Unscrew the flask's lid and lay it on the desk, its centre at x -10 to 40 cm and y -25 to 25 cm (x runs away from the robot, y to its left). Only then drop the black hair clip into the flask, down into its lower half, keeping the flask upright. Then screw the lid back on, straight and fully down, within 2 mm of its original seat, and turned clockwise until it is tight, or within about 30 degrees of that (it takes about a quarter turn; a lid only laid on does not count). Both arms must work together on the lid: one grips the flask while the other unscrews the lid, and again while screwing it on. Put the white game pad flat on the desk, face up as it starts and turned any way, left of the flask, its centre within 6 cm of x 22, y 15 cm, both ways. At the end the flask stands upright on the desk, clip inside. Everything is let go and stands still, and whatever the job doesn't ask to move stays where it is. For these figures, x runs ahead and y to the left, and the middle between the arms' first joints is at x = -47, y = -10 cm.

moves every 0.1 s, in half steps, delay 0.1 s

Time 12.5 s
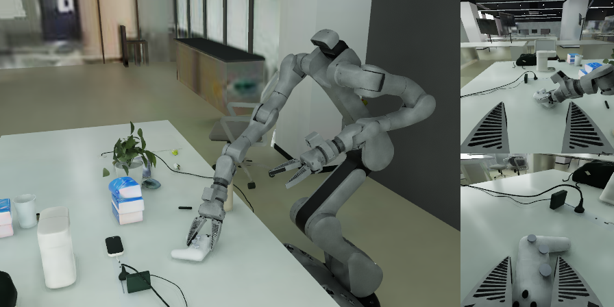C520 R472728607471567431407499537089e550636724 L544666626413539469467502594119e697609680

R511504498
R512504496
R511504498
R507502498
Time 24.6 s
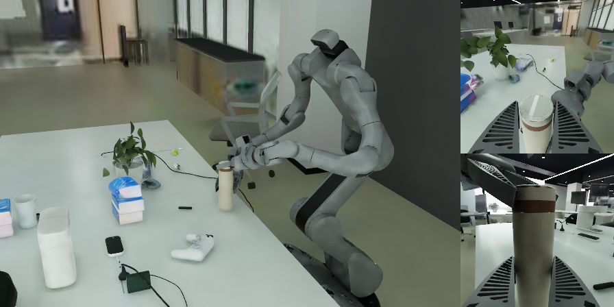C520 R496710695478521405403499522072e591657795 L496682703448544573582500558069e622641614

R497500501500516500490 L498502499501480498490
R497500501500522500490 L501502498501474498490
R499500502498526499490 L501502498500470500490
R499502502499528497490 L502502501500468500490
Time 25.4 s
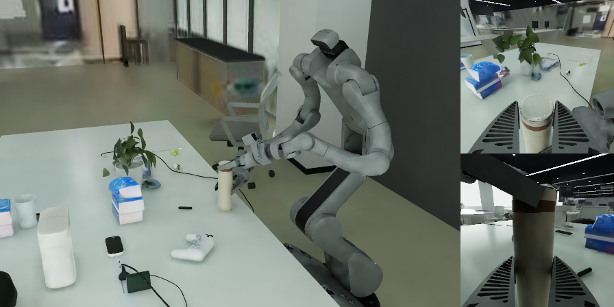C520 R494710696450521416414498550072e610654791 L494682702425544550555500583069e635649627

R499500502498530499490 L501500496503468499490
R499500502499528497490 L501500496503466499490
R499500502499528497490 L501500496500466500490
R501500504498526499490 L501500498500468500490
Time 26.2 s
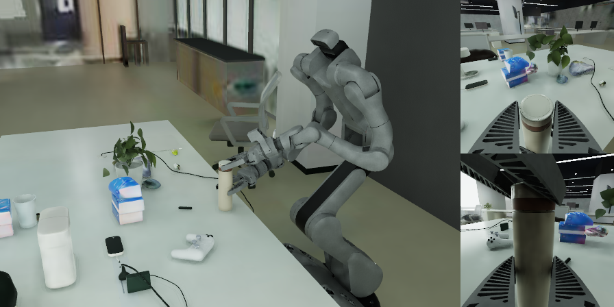C520 R493710697424521438437498577072e626649778 L494681701411544516517500598069e643657652

L503474499
L501470498
L499482497
L499486497
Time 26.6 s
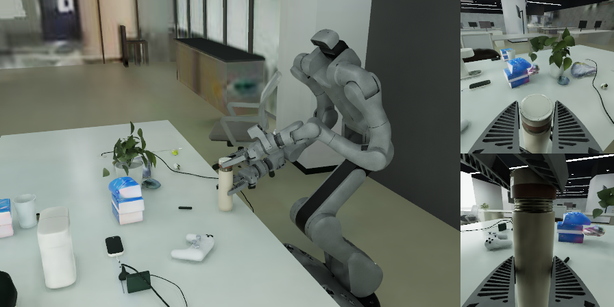C520 R493710697424521439437499578072e627648777 L494677702412544515517500599069e642658655

L499484497
L499482497
L499484497
L499486496
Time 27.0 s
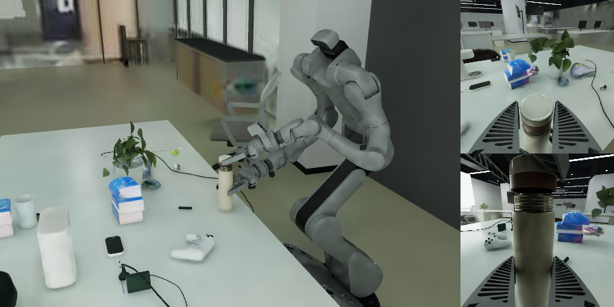C520 R493710697423521439438499578072e627648777 L494675702412545515517500599069e641658655

L498486493
L498486493
L498488495
L498492495
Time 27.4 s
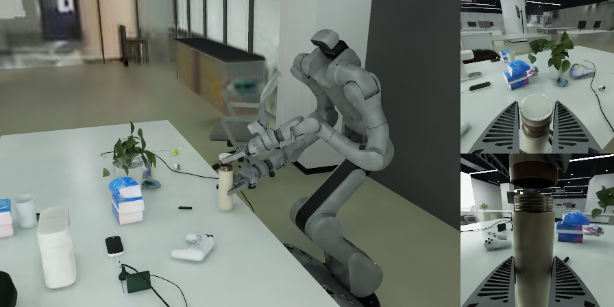C520 R493710697423521439438499578072e627648777 L494673702412545516517499599069e640658656

L498496493
L498496493
L498496493
L499498496
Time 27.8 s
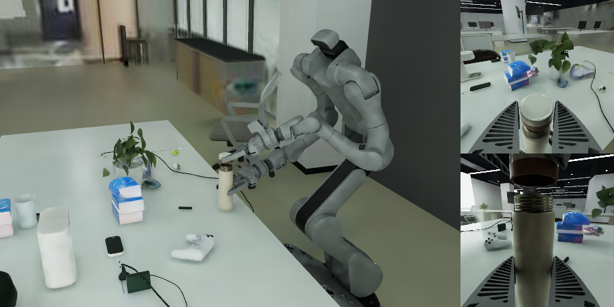C520 R493710697423521439438499578072e627648777 L494672702412544515517500599069e639658656

hold
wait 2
L495480492499504502490
L489460483499508502490
L474466467501514504490
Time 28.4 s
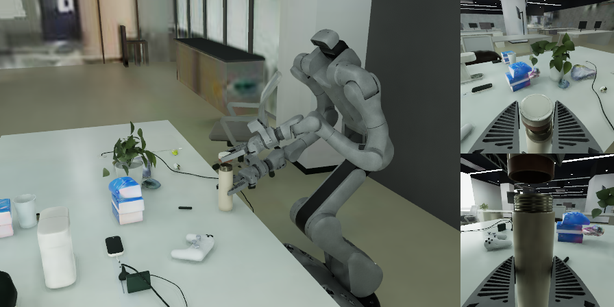C520 R493710697423521439438499578072e627648777 L493668699412544516518500598069e638658653

L462484452502516505490
L458496447502518505490
L459510454501516504490
L459524455501514504490
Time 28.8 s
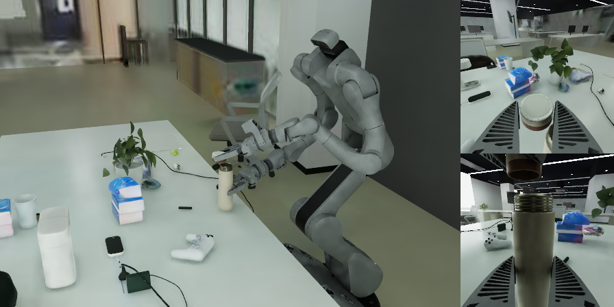C520 R493710697423521439438499578072e627648777 L486667690412541525527500596069e635657644

L459532455501514504490
L474520472501510503490
L477528477501508503490
L472540473501510503490
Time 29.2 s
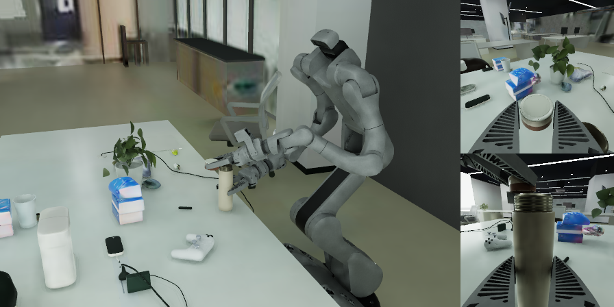C520 R493710697423521439438499578072e627648777 L479673681414539532535500594069e633654634

L467552463500510500490
L478530477
L479534482
L476548483502506501490
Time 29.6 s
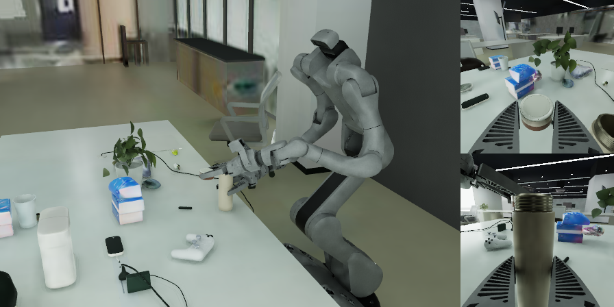C520 R493710697423521439438499578072e627648777 L475680676415539535538500592069e630652631

L474564478500506500490
L482538485
L488540493500502500490
L486556497499504497490
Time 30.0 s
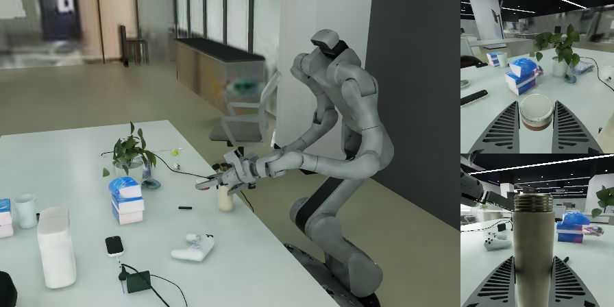C520 R493710697423521439438499578072e627648777 L470691673416539538541500591069e627652629

L485572495
L488540493
L493542502501502498490
L493556508499502497490
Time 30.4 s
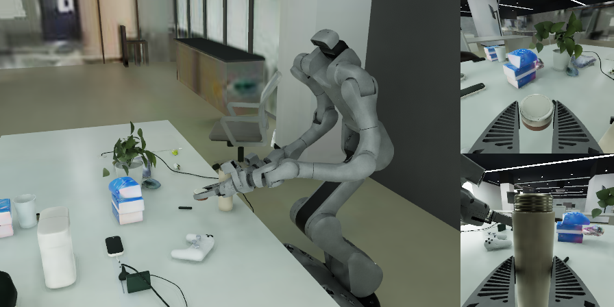C520 R493710697423521439438499578072e627648777 L469702672417541538542500591069e624652629

L495572509
L495540502499500497490
L496540501
L497548503
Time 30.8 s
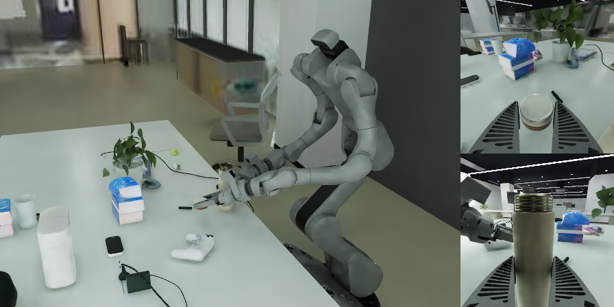C520 R493710697423521439438499578072e627648777 L468714674418543538543500591069e620653631

L498552506500502500490
L497538503
L497526503
L499522504
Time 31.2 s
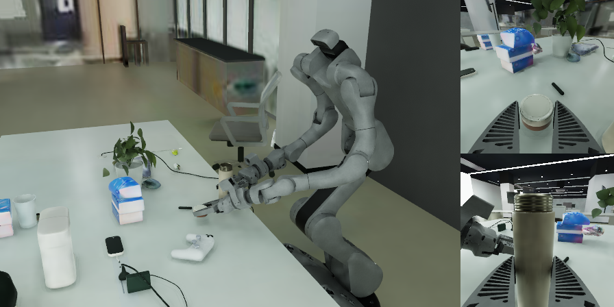C520 R493710697423521439438499578072e627648777 L468723674419544539543500590069e618654632

L499520502
L500516500
L497512501
L497510501
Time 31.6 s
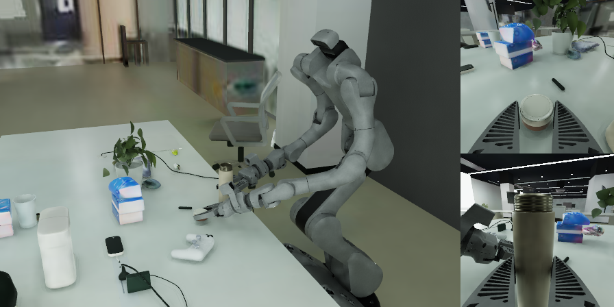C520 R493710697423521439438499578072e627648777 L468727674419544539543500590068e616654633

L499510502
L499510502
L499510502
L499506502
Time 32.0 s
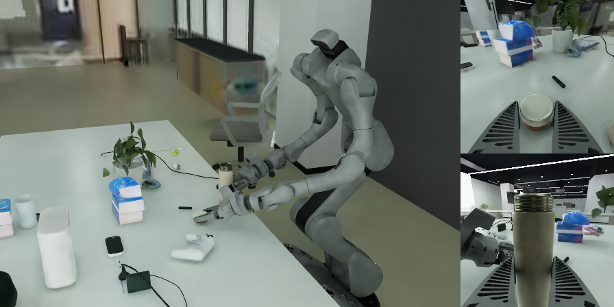C520 R493710697423521439438499578072e627648777 L468729674419544539543500590068e615654633

L499500502500502500522
L499498502500502500522
L500500500500500500521
hold
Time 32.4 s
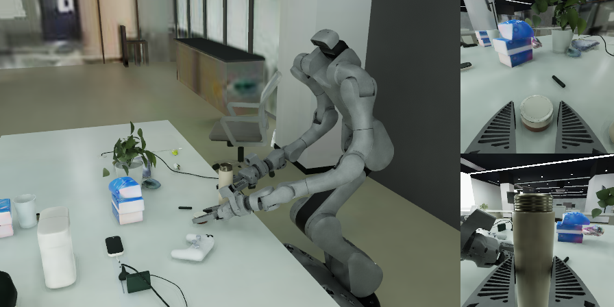C520 R493710697423521439438499578072e627648777 L468729675419543539543500590087e615654633

hold
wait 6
L510476495
L520450490
L511436493495502490493
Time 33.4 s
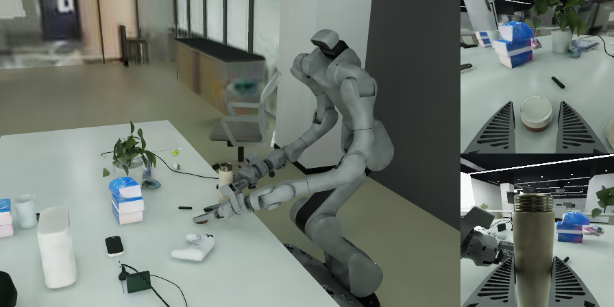C520 R493710697423521439438499578072e627648777 L469724673419543539543501590089e616653632

L499436502492506480493
L468452518490506480479
L444478531490506480484
L430488536490506480493
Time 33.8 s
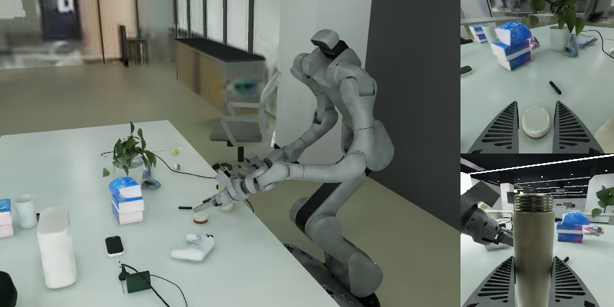C520 R493710697423521439438499578072e627648777 L466718677428558538547500588064e610651629

L444484520494504487500
L453480530493502489487
L458488546491502484487
L453482553491502484494
